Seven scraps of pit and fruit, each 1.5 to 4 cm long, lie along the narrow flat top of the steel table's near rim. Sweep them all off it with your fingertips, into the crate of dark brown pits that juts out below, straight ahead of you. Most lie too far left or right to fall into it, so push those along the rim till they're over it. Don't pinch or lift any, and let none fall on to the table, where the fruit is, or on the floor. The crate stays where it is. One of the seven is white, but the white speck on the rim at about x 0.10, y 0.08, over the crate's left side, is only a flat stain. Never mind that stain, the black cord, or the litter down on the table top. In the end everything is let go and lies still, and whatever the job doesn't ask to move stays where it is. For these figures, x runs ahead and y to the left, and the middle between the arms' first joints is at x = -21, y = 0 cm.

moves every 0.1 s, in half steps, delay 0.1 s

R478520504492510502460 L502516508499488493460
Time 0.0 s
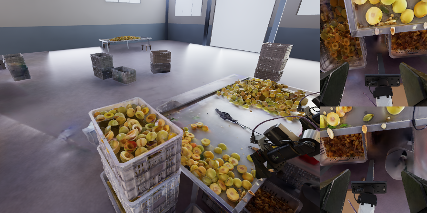C528 R717653449474588540584501554087 L612651379473588540584501554087

R456540506486522506460 L503532515500476487460
R452544508484524505460 L502534517500474484460
R446552512484530505461 L504540522500468484461
R445550514486536506468 L502540526501464485467
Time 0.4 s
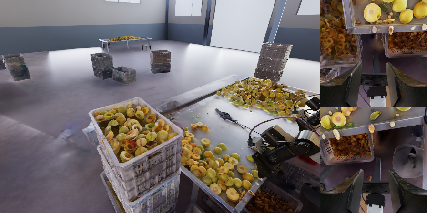C528 R710660449475591533588507547024 L612656380475590536578497563024

R453542511488534505486 L504538522501468485485
R450548509489536503500 L503538524501464485500
R445552509487540502500 L502540526501462485500
R450548505490536501500 L506538523500466487500
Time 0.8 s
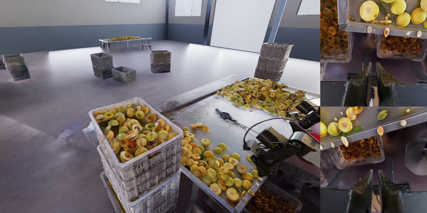C528 R703666448477593530593511536010 L613661382476591533568492572008

R448552504490538501500 L506542523500464487500
R449556502491540500500 L506544523500462487500
R453550502493536501500 L505540521499464488500
R451556498492538498500 L504542522499462488500
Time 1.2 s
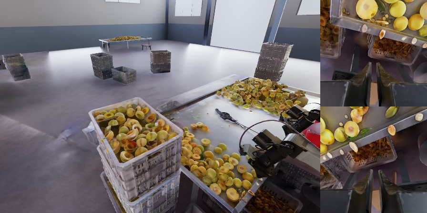C528 R694674447481595526597514521010 L615667385478593528555488583008

R450560496492540498500 L504544522499460488500
R455554494495536497500 L506542519499464490500
R453558490495538497500 L507544517499464490500
R454560489497542496500 L507546517498460492500
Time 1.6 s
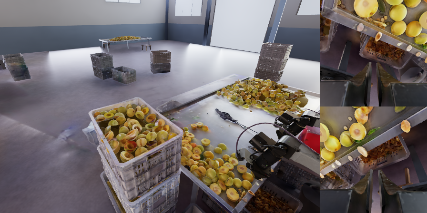C528 R685684444486596523599514504010 L616674388478595523538486591008

R460556490497538496500 L508542515498464492500
R460562485497538496500 L508546515498462492500
R460564485500542496500 L508548515498460492500
R466558486500538496500 L507544513497464494500
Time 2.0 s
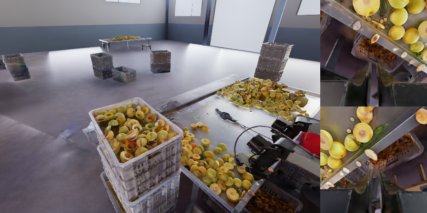C528 R679691440489597522599513490010 L617679390479596519523486596008

R465562481501538494500 L507546513497462494500
R466566479503540495500 L507548513498460495500
R473558483503536495500 L507544508497464496500
R484540491503526495500 L510550507496460495500
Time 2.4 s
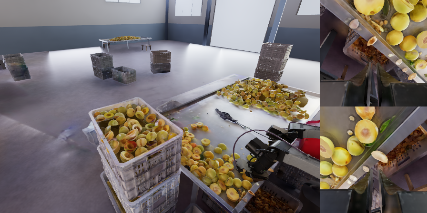C528 R673701435494597522596511475010 L618686391479597515506486599008

R497520505505520496500 L510556507495456497500
R506510510505514496500 L507546504495464497500
R511508508504508493500 L506544501495464497500
R512510507504506493500 L504538502497466501500
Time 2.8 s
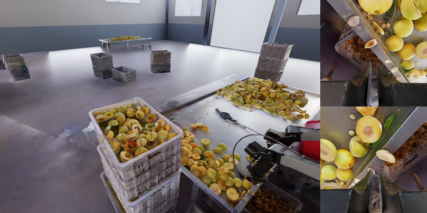C528 R670703434495597523594512468010 L620693392479597510489488599008

R513510505502504492500 L507542499496466500500
R512510502502502492500 L508534498496474500500
R511506501 L504528497496478500500
R507506499 L505526496496480500500
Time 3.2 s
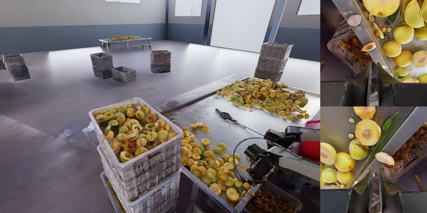C528 R670704435497597525593512466010 L620697393477597507475488596008

R505504498 L506528494494480499500
R504502497 L508530493494482499500
L507530490494482499500
L507530490493482501500
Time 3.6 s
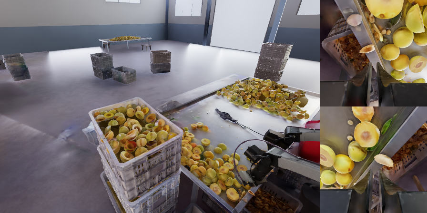C528 R671704435498597525594511466010 L621700393477597505467487594008

L506524489493486501500
L505516491493490501500
L503512490494494499500
L504512488492496498500
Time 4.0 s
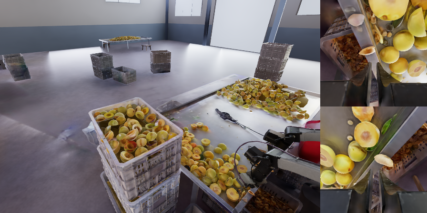C528 R671704435498597525594511466010 L621702394476597504462487592008

L506512489492498498500
L506510489492498498500
L505508491494498499500
L505506491
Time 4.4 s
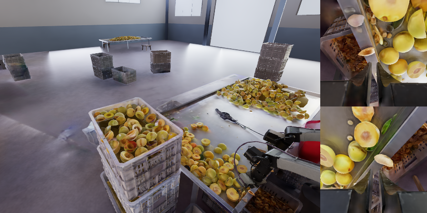C528 R671704435498597525594511466010 L621703394476597503461487591008

L503504490
L505504491
L504502493
L504502493
L504502493
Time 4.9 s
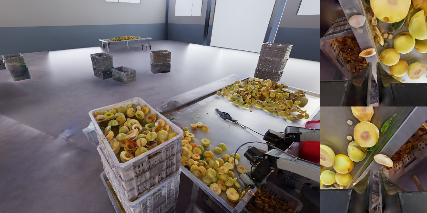C528 R671704435498597525594510466010 L621703393476597502460488591008

L503502495
L502500496
hold
hold
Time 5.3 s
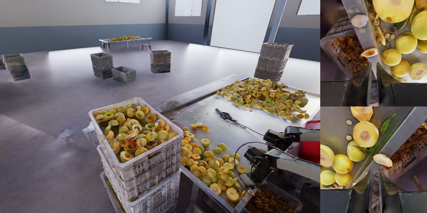C528 R671704435499597525594510466010 L621704393476597501460490591008

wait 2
R503502504500502500500 L496502500
R505506507498504499500 L495506497498498499500
R508510511 L491510495
R509512514496504498500 L489512494496496498500
R509512514 L491508495
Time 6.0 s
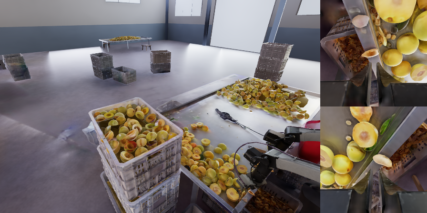C528 R672705436499597525593510466010 L621704392477597500460491591008

R506514514496504498500 L487508495498496499500
R507516513497504496500 L486508492498494499500
R509518514496504495500 L484510491496494498500
R509518516496504495500 L484512491496494498500
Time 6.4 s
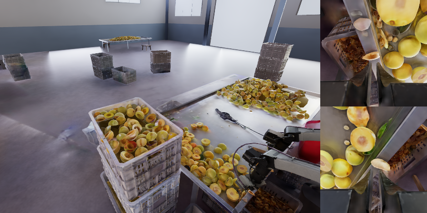C528 R673706437501597524593508464010 L620706392478598498459493591008

R509514514 L486510492
R507514513 L488508493496496498500
R506516510497502496500 L488510493
R508520511496502495500 L488514493495496497500
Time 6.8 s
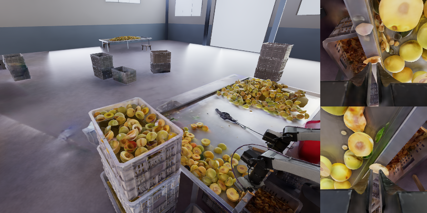C528 R674707439503597523592507461010 L619708391480598495457496590008

R507524508494502494500 L489516494495496497500
R505526507494500494500 L491516495495496497500
R503522504496500495500 L493512496
R503522504496500495500 L493512496496498498500
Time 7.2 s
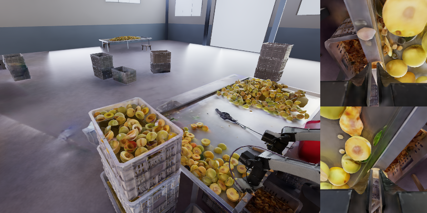C528 R675710439505598521592504460010 L619710390481598492456499590008

R503524504494498494500 L493514496495498497500
R504524502494498494500 L493516496495498497500
R504524502494498494500 L493516496495498497500
R504522502496500495500 L493512496
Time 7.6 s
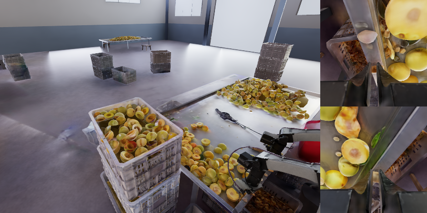C528 R675713439508598519592500460010 L619713390483598488456503590008

R503520504496498495500 L493512496496498498500
R504524502494498494500 L494514494495498497500
R504526502494498494500 L494518494495498497500
R504524502494498494500 L494514494
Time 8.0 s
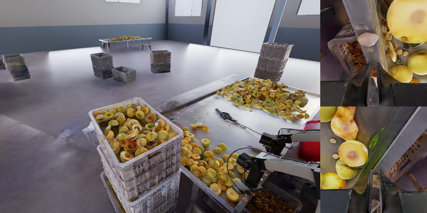C528 R676715439510598518592498460010 L619714389484598487456505590008

R500500500500500500500 L500500500500500500500
hold
R500498500 L500498500
L496496498
L496496498
R499488502503500504500 L496484500504498502500
R498474504505500507500 L495472502509498505500
R498476504505500507500 L495474502509498505500
R498476504503500506500 L495474502509498505500
R498478504504500505500 L496476503507500504500
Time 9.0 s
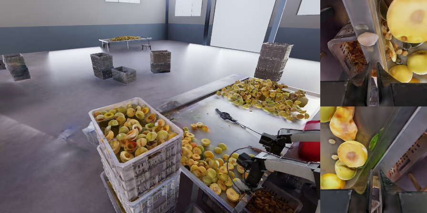C528 R676715439509598518592498460010 L619714389484598487456505590008

R498480504504500505500 L496478503507500504500
R498480504 L496478503507500504500
R498480504504500505500 L495478502507498504500
R498482504 L497482501505500503500
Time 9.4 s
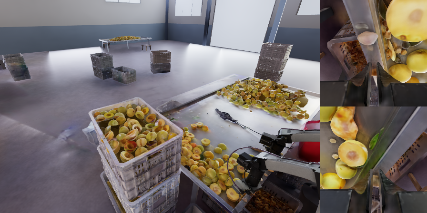C528 R676714439509598518592499460010 L619713390483598488456503590008

R498486504 L497488501
R499494502 L500494500
L497498501
hold
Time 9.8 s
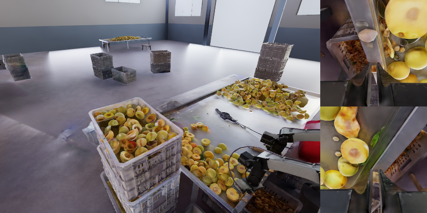C528 R676712439507598519592501460010 L619711390483598490456502590008

hold
hold
hold
hold
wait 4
